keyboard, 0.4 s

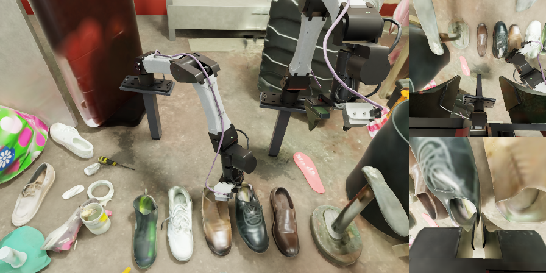R 120 912 557, 15 91 -38, -94 26 24, 9. L 324 517 505, 1 92 -40, -100 0 -1, 87. Camera 1019, 0 74 67, 100 0 0

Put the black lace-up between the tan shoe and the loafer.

R> d5 f29 x9
